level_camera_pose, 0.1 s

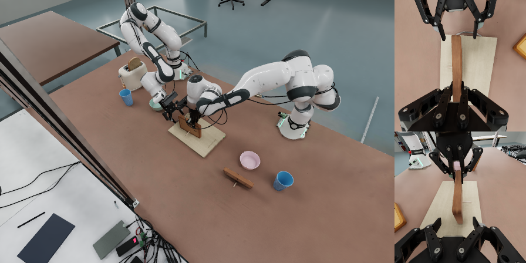R -126 964 839, 60 70 -39, -58 3 -82, 87. L -22 928 758, -3 100 0, 61 2 80, 23. Camera 1056, -1 80 60, 100 1 0
R468741460560570461442503418087 L494732439497600500561502580023

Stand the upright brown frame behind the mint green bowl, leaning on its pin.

R469741456558570458442500419086 L493733440497600505559498581000
